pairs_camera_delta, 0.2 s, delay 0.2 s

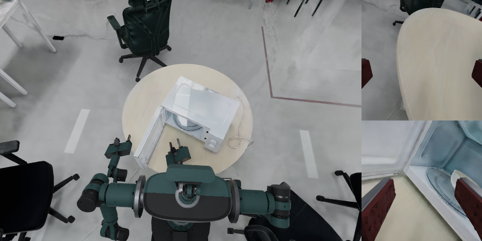R -41 142 1331, -22 -80 55, 84 -44 -31, 49. L -380 117 1347, 3 -62 78, 95 -22 -21, 86. Camera 1358, 2 -47 -88

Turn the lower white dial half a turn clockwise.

R: position x=+21 y=+3 z=+3 rotation rx=+0.5 ry=+0.6 rz=+3.1 grip=+1 | L: position x=-2 y=+2 z=+0 rotation rx=+0.0 ry=-0.1 rz=+0.1
